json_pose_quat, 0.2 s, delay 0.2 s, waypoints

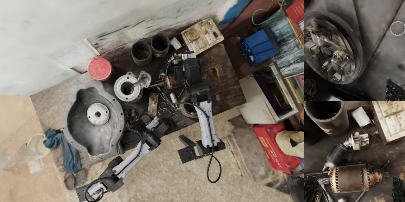R 439 -360 294, 54 -9 -83, -22 -97 -4, 72. L 246 -51 94, 40 27 -88, -84 -28 -47, 68. Camera 292 -147 1404, 5 -1 -100, -35 -94 0
{"right": {"position": [0.439, -0.360, 0.294], "rotation": [0.014, 0.951, -0.114, 0.288], "gripper": 0.072}, "left": {"position": [0.246, -0.051, 0.094], "rotation": [0.231, -0.795, 0.554, -0.090], "gripper": 0.068}}

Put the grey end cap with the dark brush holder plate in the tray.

{"right": {"position": [0.435, -0.357, 0.255], "rotation": [0.000, 0.967, -0.125, 0.223]}, "left": {"position": [0.253, -0.043, 0.077], "rotation": [0.231, -0.784, 0.572, -0.061]}}
